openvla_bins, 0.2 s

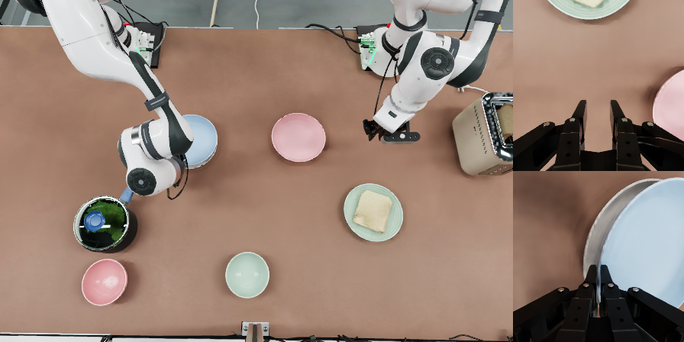R -255 -23 1068, 4 -14 99, 14 -98 -14, 6. L 378 -110 970, -1 33 94, -100 0 -1, 28. Camera 1055, 0 -33 -94

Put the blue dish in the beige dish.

128 128 128 128 128 128 0 128 128 128 128 128 128 81
